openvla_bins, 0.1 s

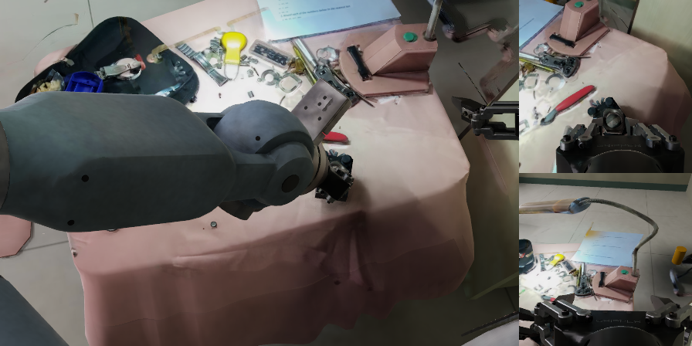R 266 -101 797, -35 -38 86, 92 -31 24, 104. L 99 0 908, 33 6 94, 72 63 -30, 32. Camera 847, 5 -48 -88

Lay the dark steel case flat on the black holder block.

128 128 128 128 128 128 255 128 129 129 128 128 128 66
